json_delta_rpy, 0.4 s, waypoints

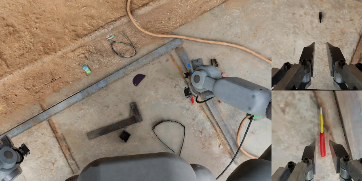R 356 -255 10, 0 0 -100, 10 -99 0, 23. L 179 402 110, 12 8 -99, 58 -81 1, 18. Camera 91 -1 1436, 21 -2 -98, -9 -100 0

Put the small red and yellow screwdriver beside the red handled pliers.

{"right": {"position": {"x": 0.7, "y": 0.0, "z": -1.6}, "rotation": {"roll": -0.1, "pitch": 0.0, "yaw": 0.1}, "grip": 0.00}, "left": {"position": {"x": -1.0, "y": -0.2, "z": 0.2}, "rotation": {"roll": 0.1, "pitch": 0.5, "yaw": 0.2}}}
